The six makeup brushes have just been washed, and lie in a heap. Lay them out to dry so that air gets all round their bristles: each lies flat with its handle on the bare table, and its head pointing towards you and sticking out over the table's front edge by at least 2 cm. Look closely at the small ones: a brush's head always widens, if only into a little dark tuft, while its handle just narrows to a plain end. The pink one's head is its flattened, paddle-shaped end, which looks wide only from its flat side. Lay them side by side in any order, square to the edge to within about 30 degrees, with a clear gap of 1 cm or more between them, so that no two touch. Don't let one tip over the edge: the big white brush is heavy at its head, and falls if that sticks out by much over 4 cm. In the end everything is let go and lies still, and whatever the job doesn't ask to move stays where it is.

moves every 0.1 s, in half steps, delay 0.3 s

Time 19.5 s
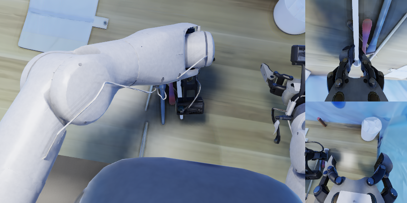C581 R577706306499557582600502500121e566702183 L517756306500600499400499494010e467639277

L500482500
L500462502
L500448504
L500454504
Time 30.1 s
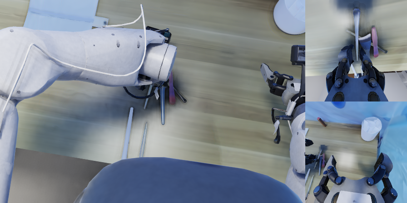C581 R577706306499557582600502500121e566702183 L498755303501600501596499471016e446634283

hold
hold
L500502500500500500484
L500502500500500500484
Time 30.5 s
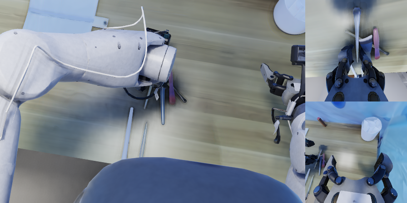C581 R577706306499557582600502500121e566702183 L498757303501600501596499471016e446636283

L500502500500500500492
hold
hold
hold
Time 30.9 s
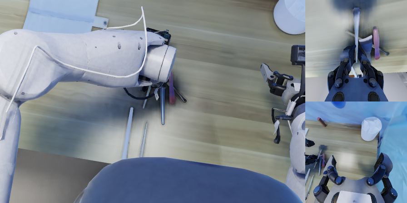C581 R577706306499557582600502500121e566702183 L498757303501600501596499471005e446636283

L500492500
L500482500
L500462500
L500446502
L500452504
L500466504
L500482500
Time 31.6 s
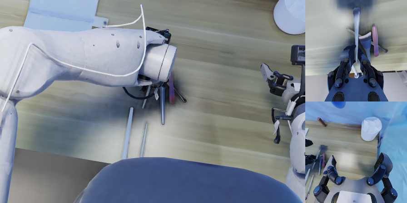C581 R577706306499557582600502500121e566702183 L498755303501600500596500471005e445634283

L500490500
L500496500
hold
hold
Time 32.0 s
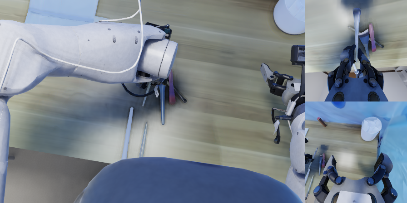C581 R577706306499557582600502500121e566702183 L498748303501600501596499471005e444629284

hold
hold
hold
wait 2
L498500496500508500497
